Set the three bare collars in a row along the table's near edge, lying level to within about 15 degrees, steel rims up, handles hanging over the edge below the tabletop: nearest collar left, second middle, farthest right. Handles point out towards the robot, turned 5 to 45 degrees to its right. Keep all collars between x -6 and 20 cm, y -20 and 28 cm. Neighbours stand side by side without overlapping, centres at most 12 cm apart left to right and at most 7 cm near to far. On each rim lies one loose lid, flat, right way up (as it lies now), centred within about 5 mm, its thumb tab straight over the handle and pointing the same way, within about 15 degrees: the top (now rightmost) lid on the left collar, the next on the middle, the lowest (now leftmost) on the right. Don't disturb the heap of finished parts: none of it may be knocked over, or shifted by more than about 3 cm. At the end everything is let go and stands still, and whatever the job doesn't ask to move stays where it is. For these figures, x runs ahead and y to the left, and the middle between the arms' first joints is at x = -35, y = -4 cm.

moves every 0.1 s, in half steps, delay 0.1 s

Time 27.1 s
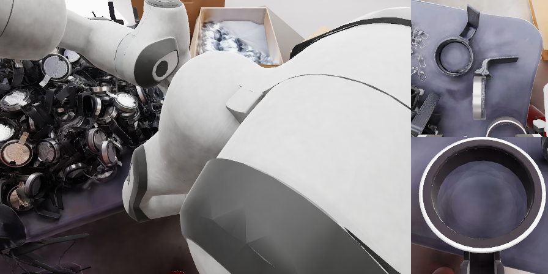C550 R479667344488598516579500562021e519532276 L478627376499600500556500417045e426518286

R487522512503506503500
R487518512503506503500
R487512512
R487508512
R487506512
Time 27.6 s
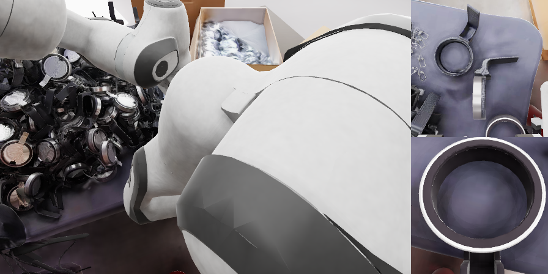C550 R479670344488598516579500561021e518533277 L478627376499600500556500417045e426518286

R487506512
R488506509
R491506506
R497504503
hold
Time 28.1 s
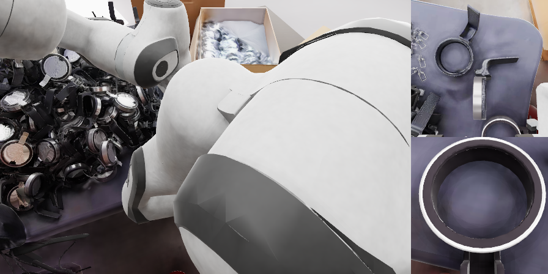C550 R477670345487598517580500560021e518534278 L478627376500600500556500417045e426518286

hold
hold
R502500499500500500525
R502500499500500500525
R501500498500500500516
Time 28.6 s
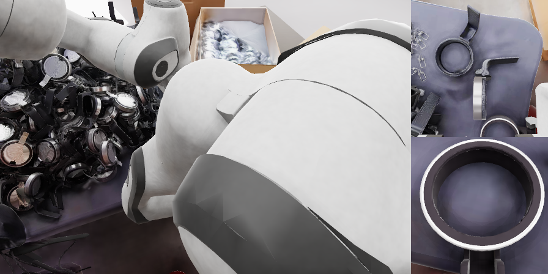C550 R477670346487598518580500560037e518534278 L478627376500600500556500417045e426518286

hold
hold
hold
R505472495
R510444489
R526422483495496505500
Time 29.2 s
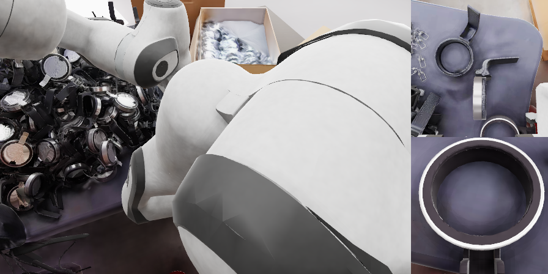C550 R477670346487598518581500559045e519533278 L478627376500600500556500417045e426518286

R546404471490494509500
R549416466488494509500
R566422462483490515500
R578428458480488520500
R584434459478486520500
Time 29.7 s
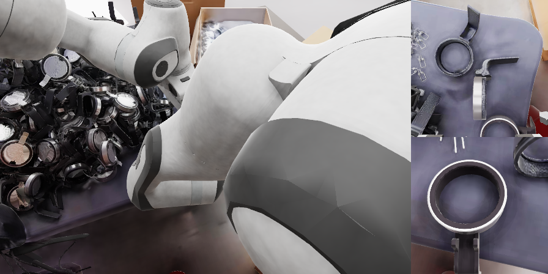C550 R482660345481597515580506560045e527526276 L478627376500600500556500417045e426519287

R591432461479484522500 L500530500
R592430463480484524500 L500560500
R583432461481484524500 L501580498
R579434464480484526500 L503596497
R576436467479482528500 L505600497
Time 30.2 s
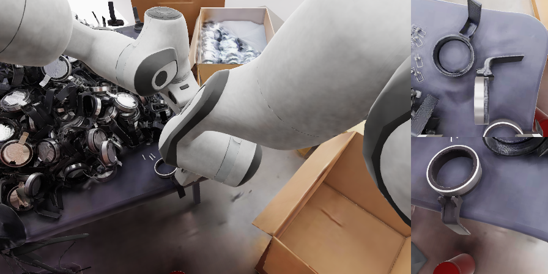C550 R498652343468595502574524563045e543518276 L478634376500600501555501417045e426521290

R563444471482484526500 L506582498
R562448485481484528500 L506576498
R563450496478482533500 L504570501
R557454514475480538500 L505564503
R552456534473480540500 L505562503
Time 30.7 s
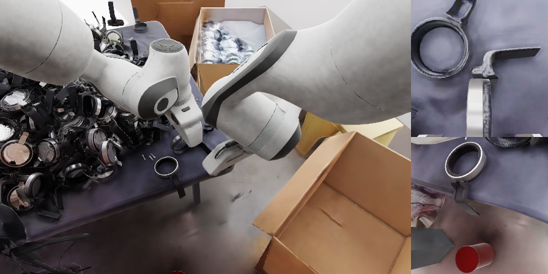C550 R509644342452587486563545564045e553514274 L478651376500600500555500416045e428527298

R541464553472480543500 L505542505
R534478565470478541500 L506522507
R526496567471478537500 L506504509
R523508562473478530500 L507496511
R520514553475478523500 L506494509
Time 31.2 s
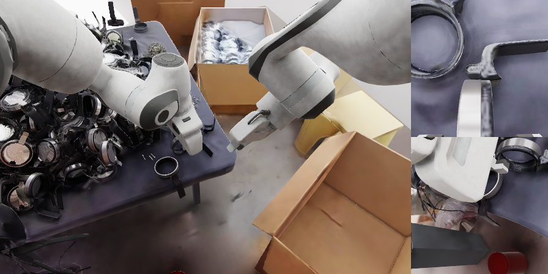C550 R516636353432567470542569558045e559518282 L478658375500600500555500417045e429531301

R517514531483480515500 L503498503
R516506521487480512500
R518500512488482509500 L497504497
R519492509488482509500 L497504497
R523492508488482507500 L498502499
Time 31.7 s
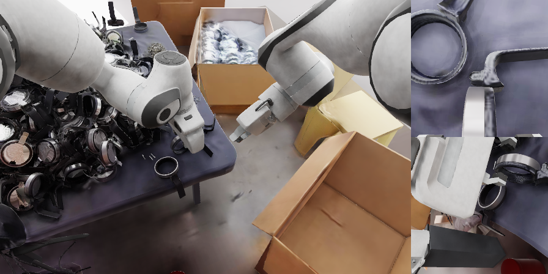C550 R516638361426555461530579554045e560526295 L478657376500600501556501417045e429531301

R525494508489484507500
R524496506489484507500
R522498506489484507500
R521498503491484505500
R518500497492484502500
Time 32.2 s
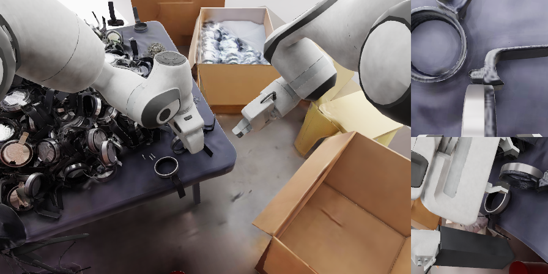C550 R518637365424548456523583551045e561530299 L478657376499600500556500417045e429531301

R516498491494486500500
R515498486496486499500
R514496484496486499500
R516494483496488499500
R513496488498490499500
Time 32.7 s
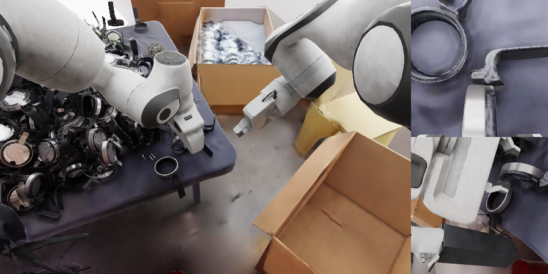C550 R519637365425546453521584550045e561532301 L478657376499600500556500417045e429531301

R511498493498494499500
R505500497
hold
hold
hold
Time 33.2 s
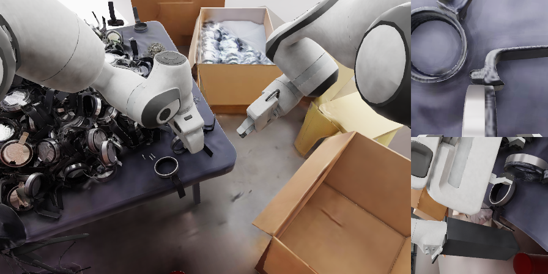C550 R520637364427546450519585550045e562532301 L478657376499600500556500417045e429531301

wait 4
L500500500500500500494
L500500500500500500494
L500500500500500500487
L500500500500500500487
L500500500500500500487
L500500500500500500488
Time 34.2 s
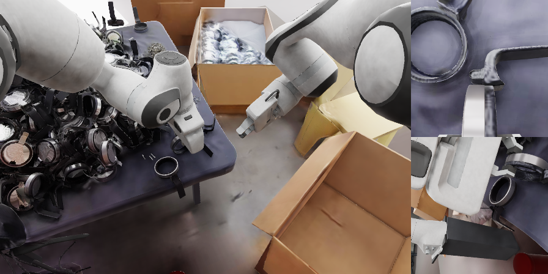C550 R520637364427546450519585550045e562533301 L478657376499600500556500417021e429531301

L500500500500500500494
L500500500500500500489
L500500500500500500494
L500500500500500500494
L500468500503508497494
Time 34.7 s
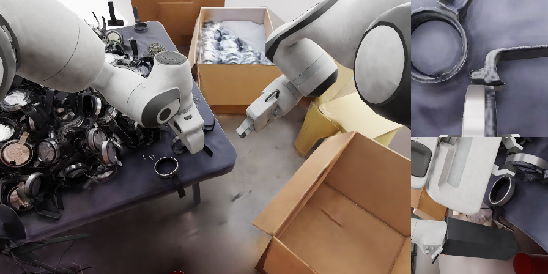C550 R520637364427546450519585550045e562533301 L478657376499600500556500417019e429530301

L500436500507514496504
L503420497511524493500
L500412492515530494500
L501426481521538492500
L502446470522542490500
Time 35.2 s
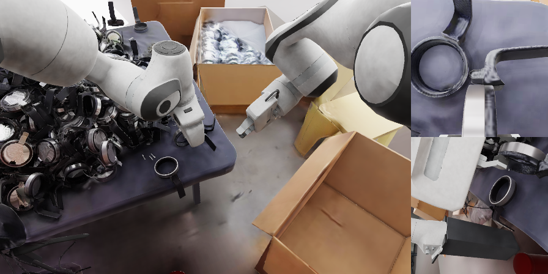C550 R520637364427546450519585550045e562533301 L481649378503600505547503412019e427528299

L505464464524546489500
L504474462524548489500
L503476464526548489500
L503474466526548489500
L503472466526546489500
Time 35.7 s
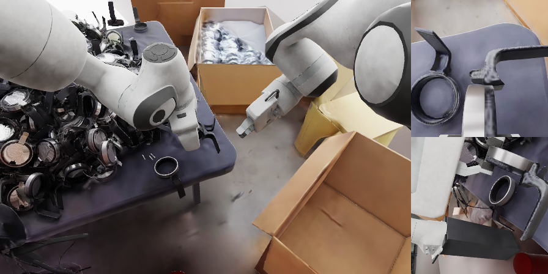C550 R520637364427546450519585549045e562533301 L486645376515598516522513403019e425525295

L503470466527546491500
L501470467528546490500
L501472467528548490500
L501474467528548490500
L502476468527546493500
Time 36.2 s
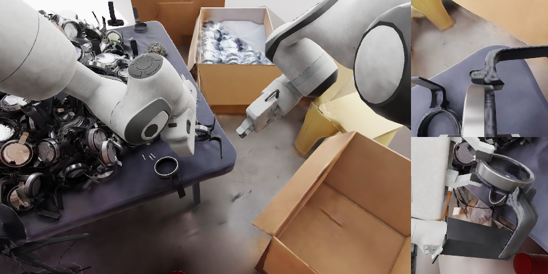C550 R520637364427546450519585549045e562533301 L490641373529592525495527404019e420524295

L504480470527546491500
L509484471527546491500
L504494476518534491500
L505500480516532491500
L505502480516532491500
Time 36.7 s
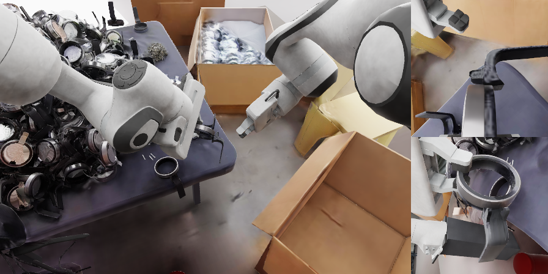C550 R520637364427546450519585549045e562533301 L493637370541587529473542413019e414524295

L507502481516532490500
L509502479516532490500
L509502479516532490500
L511502478516532490500
L507504480512524491500
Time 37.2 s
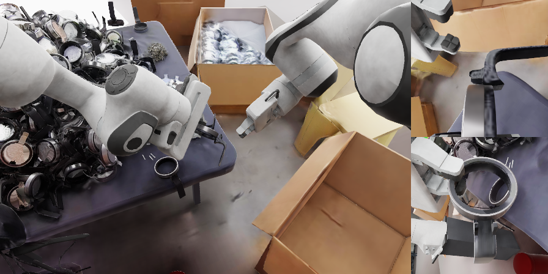C550 R520637364427546450519585549045e562533301 L495635368550582529460551424019e408526298

L502506483507516494500
L498508484503510495500
L496508486503508497500
L496508486503506497500
L496508486501506498500
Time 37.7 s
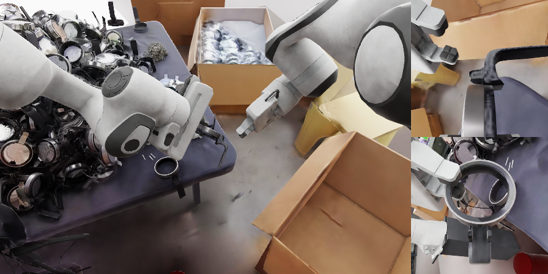C550 R520637364427546450519585549045e562533301 L496634368554580528457555428019e405528300

L496510486
L495508491
L497504495
hold
hold
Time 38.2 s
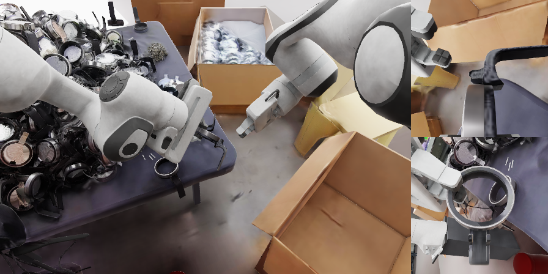C550 R520637364427546450519585549045e562533301 L496636366555579527455555430019e404529300

hold
hold
hold
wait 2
R477512483
R456526468499502498500
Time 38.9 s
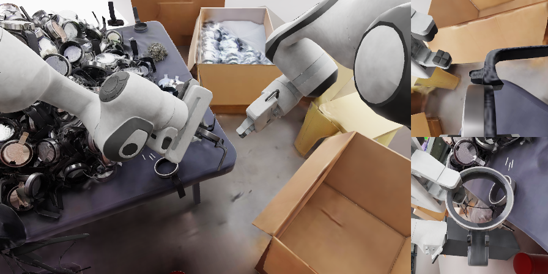C550 R520637364427546450519585549045e561533301 L496636366556579527455556430019e404529300

R443536457
R436540453
R446530461500506500500
R459522472501508502500
R477510485501510502500
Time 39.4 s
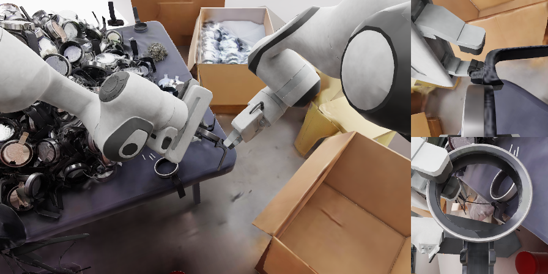C550 R511643357429547447520585549045e558533301 L496636366556579527456556430019e404529300

R490502494501510504500
R495500497501510504500
R496498499501508504500
R496498499501508504494
R496498499501508504494
